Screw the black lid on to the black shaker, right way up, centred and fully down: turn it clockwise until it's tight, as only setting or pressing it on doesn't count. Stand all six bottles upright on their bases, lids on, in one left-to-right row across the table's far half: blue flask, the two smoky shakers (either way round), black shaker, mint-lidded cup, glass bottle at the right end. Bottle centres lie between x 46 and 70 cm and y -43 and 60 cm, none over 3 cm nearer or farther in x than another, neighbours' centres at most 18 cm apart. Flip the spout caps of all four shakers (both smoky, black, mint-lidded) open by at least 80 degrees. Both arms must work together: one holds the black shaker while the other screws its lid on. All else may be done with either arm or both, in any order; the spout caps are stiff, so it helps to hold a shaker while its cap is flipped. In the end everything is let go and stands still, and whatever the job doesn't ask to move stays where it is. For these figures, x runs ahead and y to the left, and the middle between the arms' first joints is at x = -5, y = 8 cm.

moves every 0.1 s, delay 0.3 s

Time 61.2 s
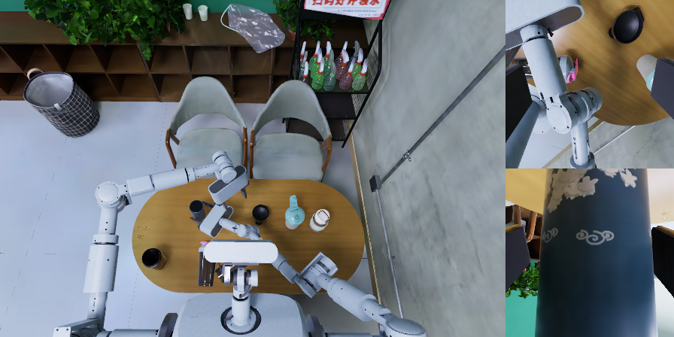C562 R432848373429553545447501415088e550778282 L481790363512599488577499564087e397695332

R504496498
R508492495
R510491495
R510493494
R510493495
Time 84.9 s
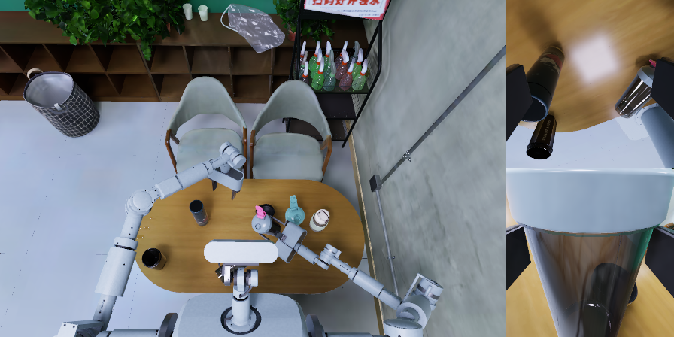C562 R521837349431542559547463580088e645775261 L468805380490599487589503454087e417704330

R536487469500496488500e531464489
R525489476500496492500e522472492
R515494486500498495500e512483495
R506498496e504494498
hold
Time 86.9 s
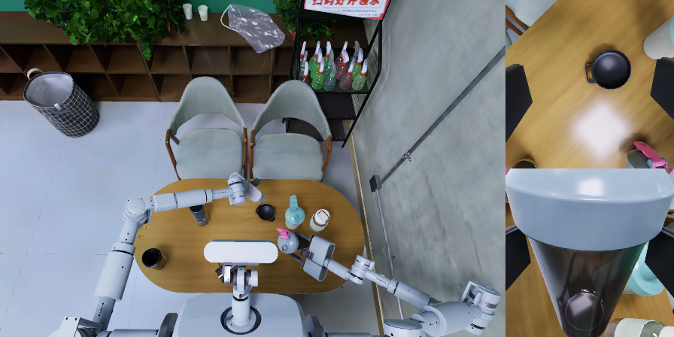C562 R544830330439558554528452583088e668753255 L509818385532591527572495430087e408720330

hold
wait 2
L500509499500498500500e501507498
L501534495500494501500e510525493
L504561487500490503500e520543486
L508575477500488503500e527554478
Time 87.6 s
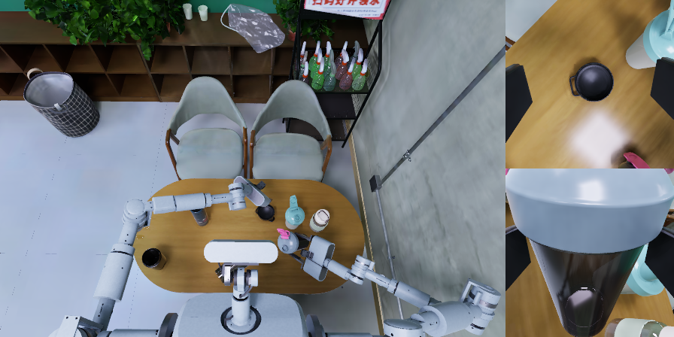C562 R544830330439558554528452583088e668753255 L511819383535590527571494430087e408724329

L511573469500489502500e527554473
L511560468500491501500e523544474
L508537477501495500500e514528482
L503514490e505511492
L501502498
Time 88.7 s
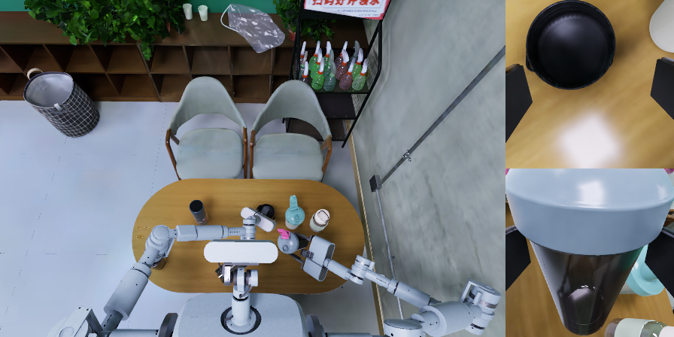C562 R544830330439558554528452583088e668753255 L515858369524590535585498447087e420751316

L512503501502499495482
L513503502501499495493
L509502501501500496500
L504506502500500499487
L504511504500500500487
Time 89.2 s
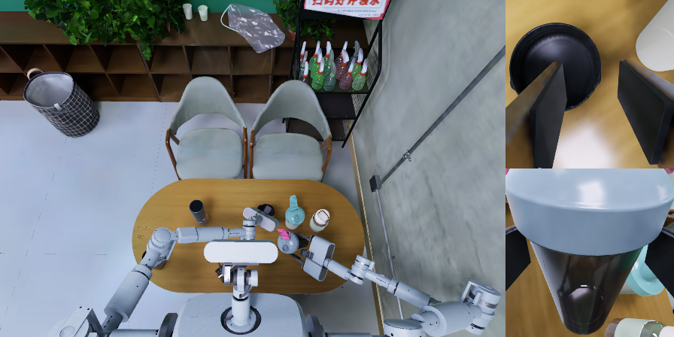C562 R544830330439558554528452583088e668753255 L523858372533586538585491448036e422754314

L505511505
L506512504
L505512505
L505510504
L504509503
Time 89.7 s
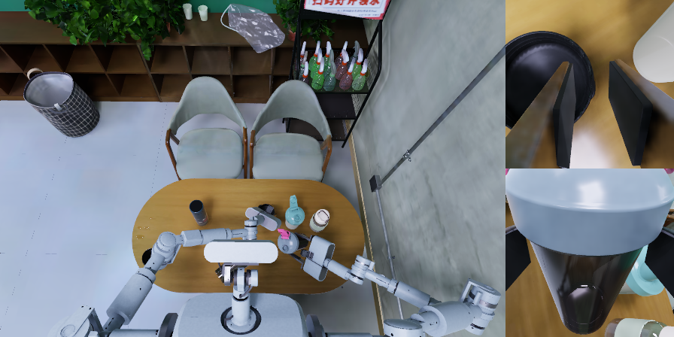C562 R544830330439558554528452583088e668753255 L525863374534585539585490448023e427756311

L503507502
L502504501
L502503501
L501502500500500500477
L501501500500500500477
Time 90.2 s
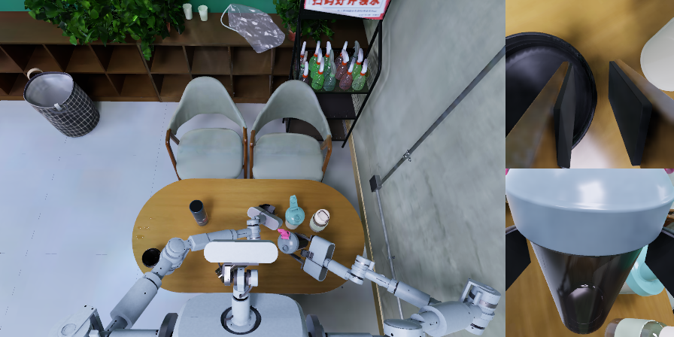C562 R544830330439558554528452583088e668753255 L527867376534585539585490448023e433757307

L500500500500500500495
hold
hold
hold
L500494500
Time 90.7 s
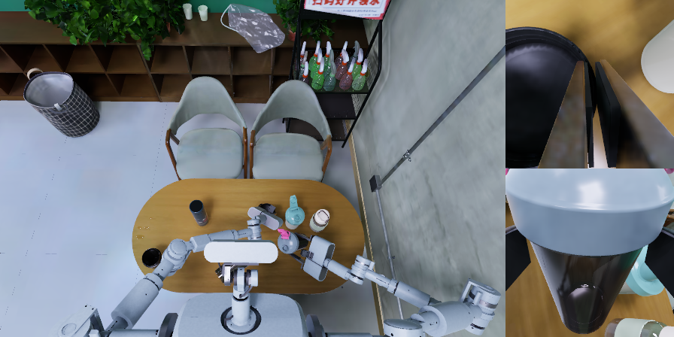C562 R544830330439558554528452583088e668753255 L528867376534585539585490448005e434757306

L500488500
L500486501
L500486502
L500486501
L500487500
L500492501
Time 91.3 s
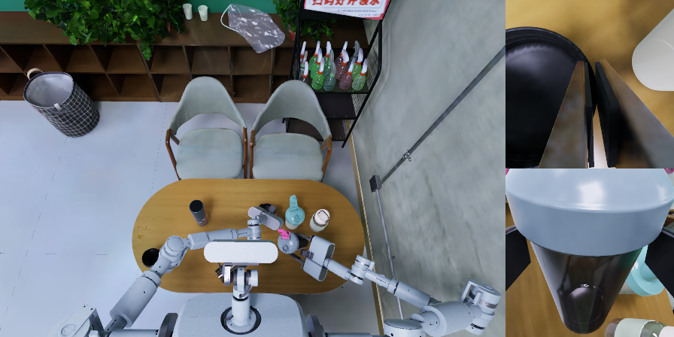C562 R544830330439558554528452583088e668753255 L528863375534586538585489448005e431756309

L500498501
hold
hold
L500499499e499500500
L500499496497498499497e497502500
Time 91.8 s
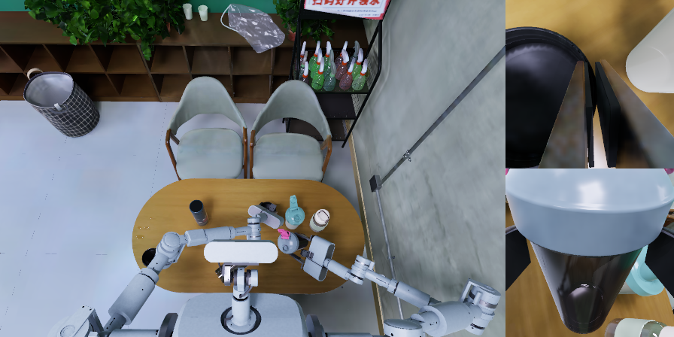C562 R544830330439558554528452583088e668753255 L528859375534586539585489448005e429754311

L501500491494495497497e496504499
L502499487491493495497e493507498
L503499483488492494497e491510496
L504497480486490493497e490512495
L504494476484489491497e487513494
L504492475482488490497e485515493
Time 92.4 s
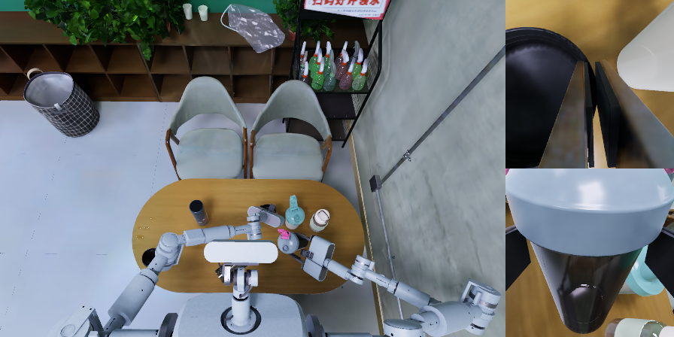C562 R544830330439558554528452583088e668753255 L528858371536588531588478458005e426757310

L503489475479488490497e486517491
L503485474478488488497e485518489
L503480475477487487497e483520487
L500476478477488487497e484521485
L498472482477489485497e483521484
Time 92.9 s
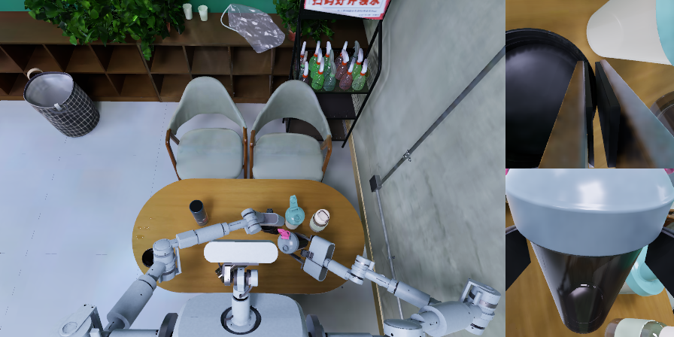C562 R544830330439558554528452583088e668753255 L530853357549587508587452491005e420765306

L494468485477489484497e482522482
L490464490478489483497e483522480
L485462495479490482497e484521479
L479462500481491482497e485520478
L475461504482491481497e486519477
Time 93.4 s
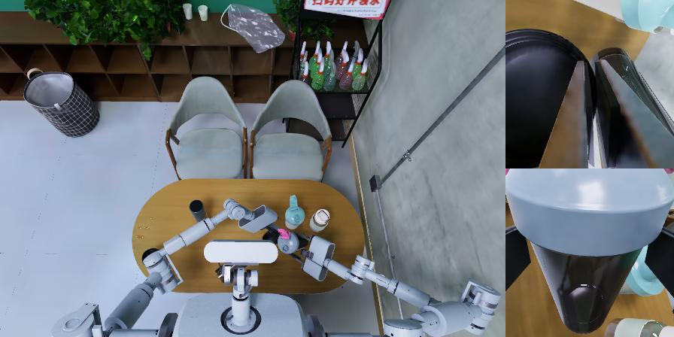C562 R544830330439558554528452583088e668753255 L528837347572568485568435534005e411776297

L469463507484491482497e486518476
L464466510487491483497e487517476
L461469511489491483497e488515476
L460472510491492484497e489514477
L460476509493493486497e491512479
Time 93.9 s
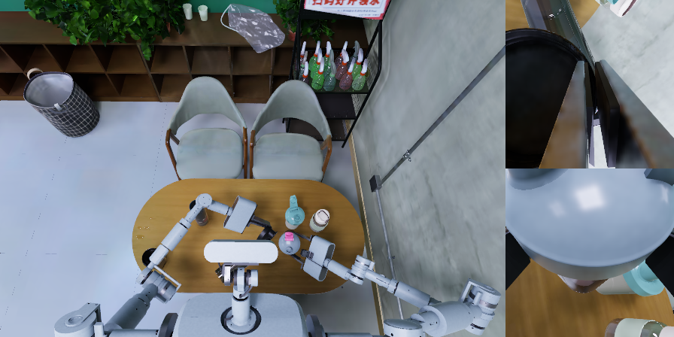C562 R544829330439558554528452583089e668753255 L514816349593533481537433565004e403786285

L462481508495493488497e493510481
L466485506496494490497e494508483
L471489504497495492497e495506487
L478492503498496495497e497504490
L487496502499498497497e498502495
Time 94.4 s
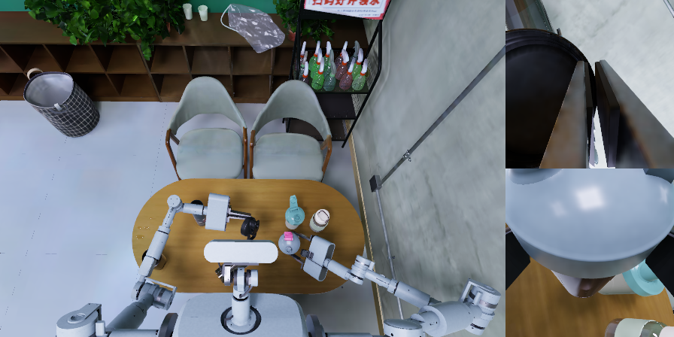C562 R544829330439558554528452583089e668753255 L494803353599506491510436576004e399791275

L496499501e499501499
hold
hold
hold
hold
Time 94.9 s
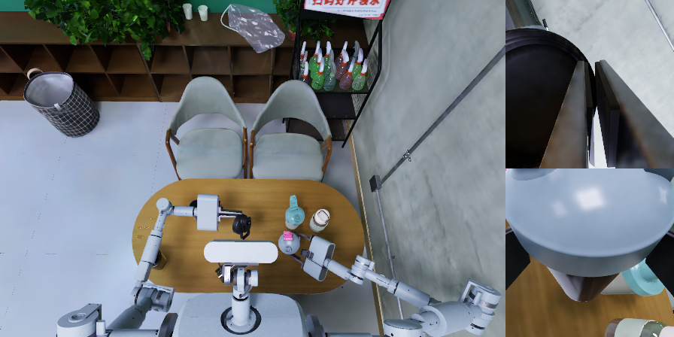C562 R544829330439558554528452583089e668753255 L488801354600500495504436577004e397793272

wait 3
R497499500502498500500e500500502
R489494503507493497500e497500509
R480488506513488493500e494502517
R471481508519483490500e491502524
R465476508525479487500e488500531
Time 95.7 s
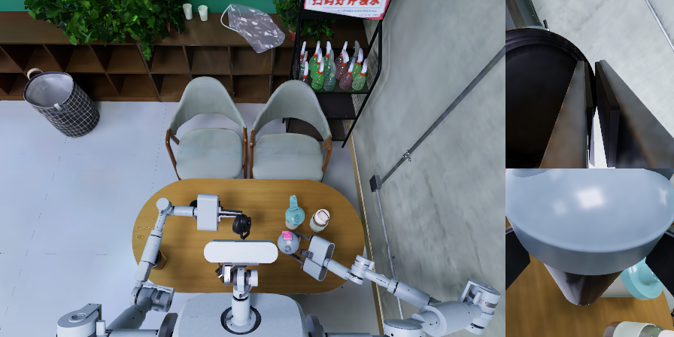C562 R542828331437556554523447582089e667753258 L488801354600500495504436577004e397793272

R461472508529476485500e486497537
R458470507533474483500e484493542
R459469506536473483500e483488545
R462469503537473482500e483483545
R467471502537475482500e483479543
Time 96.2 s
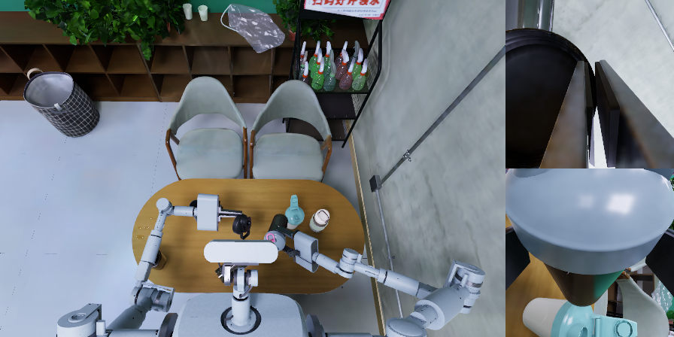C562 R524816335429548552475414545089e661751274 L488801354600500495504436577004e397793272

R471474500535476483500e483476539
R477478499532479484500e485475534
R483482500527483487500e487477527
R487486499520487491500e490482520
R491490500512493495500e493489513
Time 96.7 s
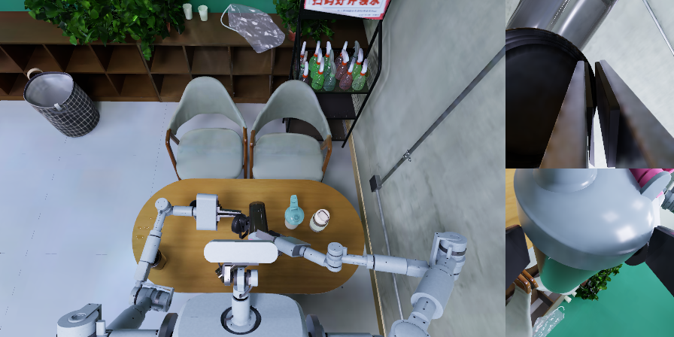C562 R509804336422542547441427467089e653742294 L486800355600499496503437577004e397793272

R493493500505497499500e495496507 L502501498
R494495500 L502500498
R494496500 L502500498
R494496500 L502501498
R495496500 L502501498
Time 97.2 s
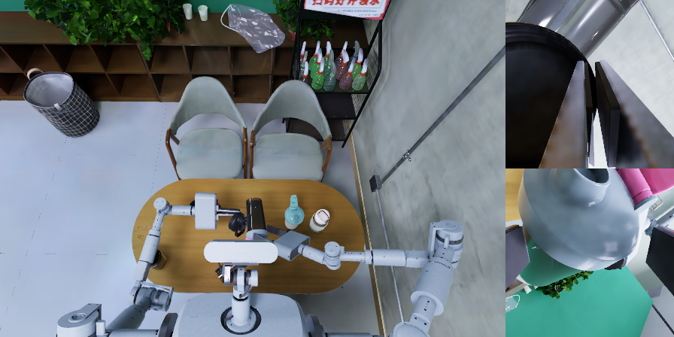C562 R507802335421541545440440448089e651736300 L486800356600499497502437577004e396793272

R495496501 L502500499
R495496500 L502500499
R495496500 L502501498
R495496500 L502501498
R496496500 L502500498
R495496500 L502501498
R496496500 L502501498
R496496500 L503501498
R496496500 L503501498
R496496500 L503500498
R496497500 L503500498
R496497500 L502501498
R497498500 L503502498
R498499501 L504503499500500501497
R500501501500499502500 L506505499499500502497
R501502501 L507505498
R503505501500498502500 L508507498499499501497
R504506501500498502500 L508508498499499502497
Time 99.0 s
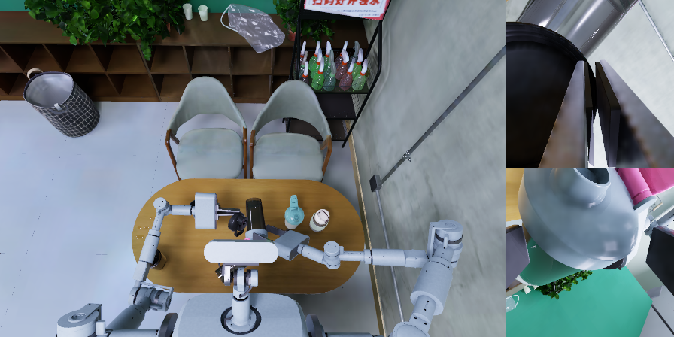C562 R507803336420541544440440447089e651736300 L486800356600500497502437578005e396793272

R505507503500499502500 L509508497499499502497
R504507502499498503500 L509508498499499502497
R505507502499498502500 L508509498499500502497e496500499
R505507502500499502500 L509508498499500502497e495500500
R504507502500499503500 L508509498499499503497
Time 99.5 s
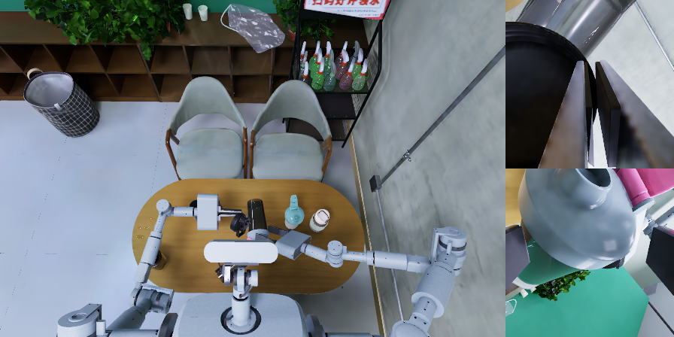C562 R510807336417537541445436447090e654740294 L488805357600504500502439579005e397794271

R505509502499498503500 L508509498499499503497
R505508502499498502500 L508509498499499502497
R505508502499499502500 L508508498499499502497
R505508502499499503500 L508509498498500502497
R505509502500499503500 L508509499498500502497
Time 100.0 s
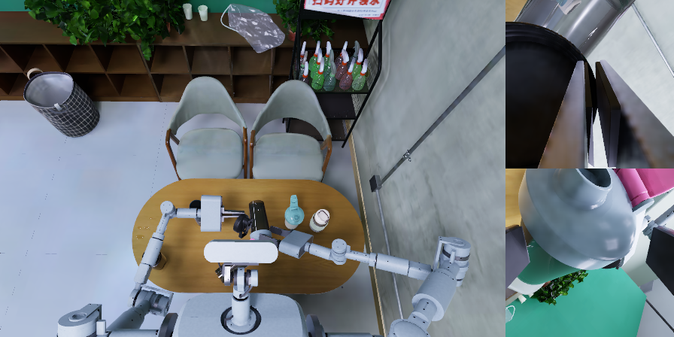C562 R513812337414535538449433446090e657746287 L491809357600509503503440580005e396794270

R505509502500498502500 L508509499499499502497
R504509502499498502500 L508509498499499502497
R504509502499499503500 L508509498499499502497e497500500
R504509501499499503500 L508509499499499502497e496499501
R504509501499498502500 L507510498498500503496
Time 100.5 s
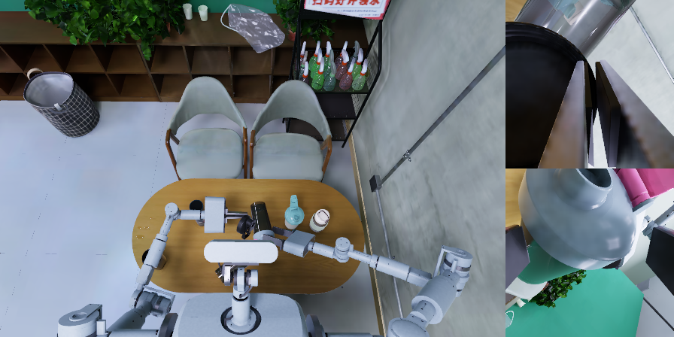C562 R517818338412532535453430446090e657752280 L494814357599513505504443582005e397794269

R504508502500498502500 L507510499498499502497
R504508502500499503500 L508510499499499502496
R505509502499499503500 L508510498499500502496
R505510502499499502500 L507510499499499502496
R504509502499499502500 L507510499499499502496
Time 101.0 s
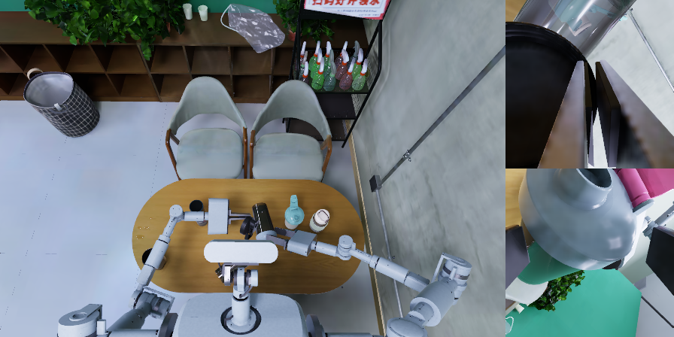C562 R520824339410528532458427446090e657757275 L497819358598518507504445583005e397794269

R503509502499498503500 L508511498499499502496
R503510502499498503500 L508511499499499502496
R504510502 L507511499498499502496e497499503
R504509501499499502500 L507511499498499502496e496499503
R503509501499498503500 L506512498499500503496
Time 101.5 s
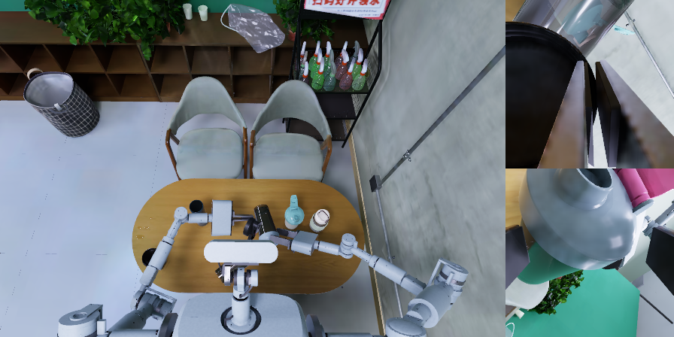C562 R523830340408525529463424447090e654762272 L500825358597522509504447584005e399794269

R503510502499498503500 L506511499499500502496
R503510502 L507510499499499502496
R503510502500499502500 L507511499
R503510502499499503500 L507511499499499502496
R503509502499499503500 L506511499
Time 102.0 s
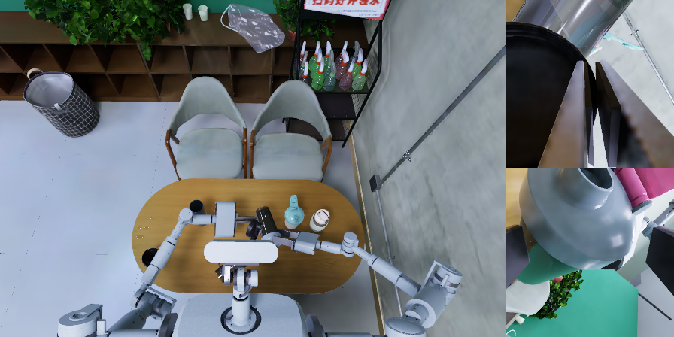C562 R526836341406523526466422448090e651766271 L503831358596526510505449586005e399794269

R501505501 L505507498e497499504
R500505501 L505506499499500501496e496498504
R500506501500499502500 L504508499498500502496
R501506501 L504508499
R501505502500499502500 L504507499500499501496
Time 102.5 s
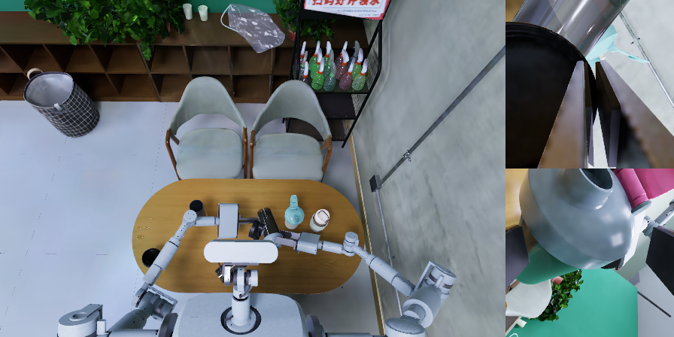C562 R529842341405520524470420449090e647770271 L505836359595529512505450586005e400793270

R500504501 L504506499
R499504501 L504505498499500501496
R500503501500499501500 L504505499
R499501501 L503503499e496498504
R499501501 L503503499e495499503
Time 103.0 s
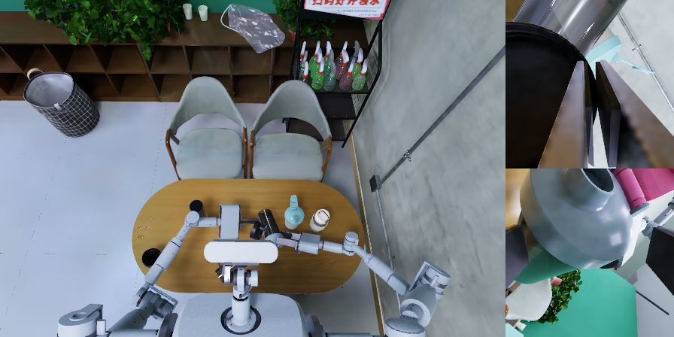C562 R530846341404518523472419449090e644772271 L506840359594532513505451587005e400793271

R499501501 L502504499500500501496
R499502501500500501500 L503504499
R499501500 L503504498
R499501500500499501500 L502503499499500500496
R498500501 L502502499
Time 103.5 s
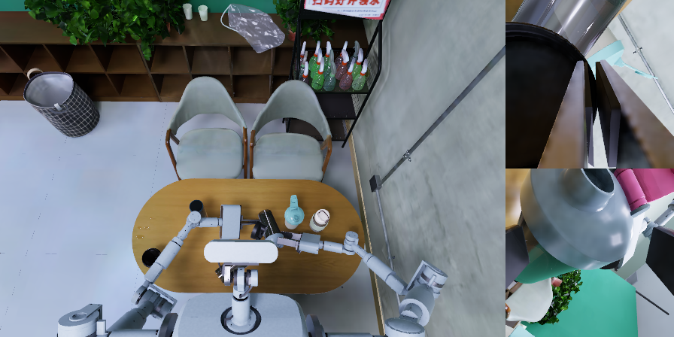C562 R531848342404518522473418449090e643773272 L507842359594532513505452587005e400793272

R498500502 L503502499
R499500501 L503502499
R499500500 L502501499500500501496e495499503
R498499500500500502500 L502501499e494499503
R498499501 L502503498
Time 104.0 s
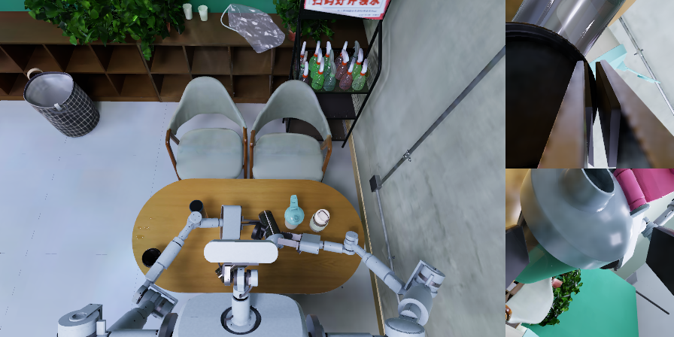C562 R531849342404517521474418450090e641774272 L508844359594533513505452588005e400792272

R498501501 L502503498
R498500500 L502502499
R498499500 L502501499
R499500501 L502502499
R498500501 L502502499499500500496
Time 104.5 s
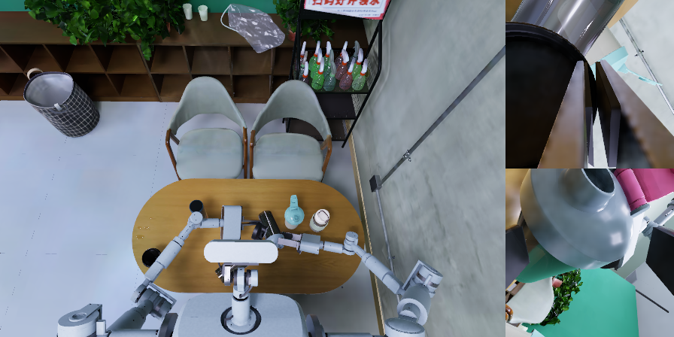C562 R532850342404516521475417450090e640775272 L508845359593534513505452588005e399792273

R498500500 L503501499
L503501499
R498498501 L502501499e495499502
R498498501 L501500498e495499501
R498498500 L501500498
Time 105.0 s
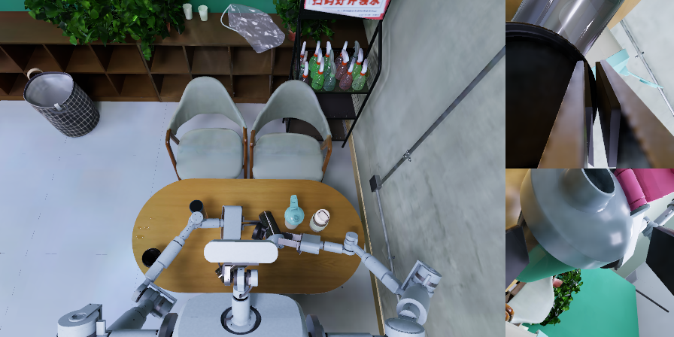C562 R532851342404516521475417450090e639775272 L508846359593534513505453588005e400792274

R498498500
R498497500
R498497500
R498498500
R498498500
R498498500
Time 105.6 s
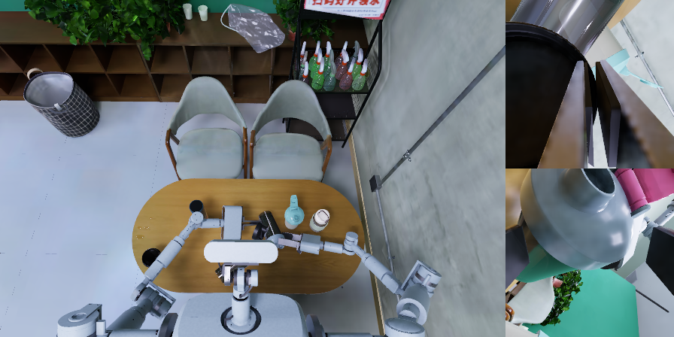C562 R532851342404516521475417450090e639775273 L509845359593534513505453588005e399792274

R497497500
R497497500
R498498501
R498498500
R498497500
R498497501
R499501501500499501500 L502503499500500501496
R500504501 L503506499
R499505501500499502500 L504507499499499501496
R500505501 L504506499
R499505502 L503506499
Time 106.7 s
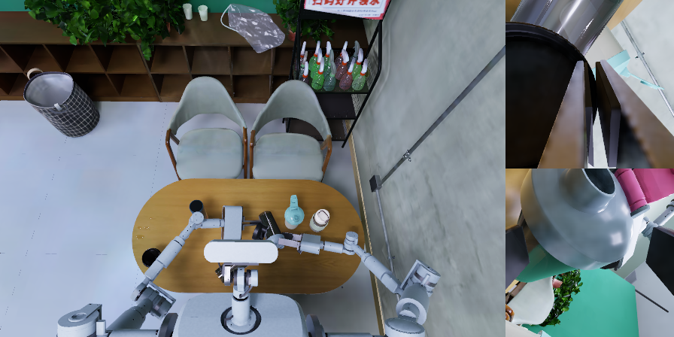C562 R533853342403516521476417450090e637776273 L509847359593535513505453588005e399791274

R499505501 L503507499
R499505501500499501500 L503507499
R500505501 L503507499500500501496
R499505502500500501500 L503507499
R499505501 L503506499e499498505
